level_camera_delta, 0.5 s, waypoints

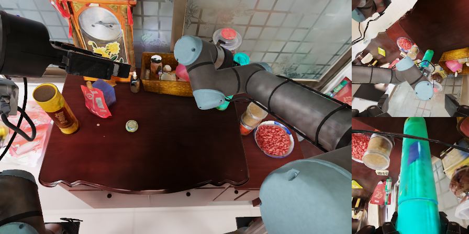R 274 584 576, 70 57 43, -53 0 85, 61. L -86 301 279, 71 59 39, -67 40 62, 87. Camera 959, 7 86 51, 100 -8 0

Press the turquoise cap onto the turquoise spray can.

R500507500499500500459 L500500500500500500501
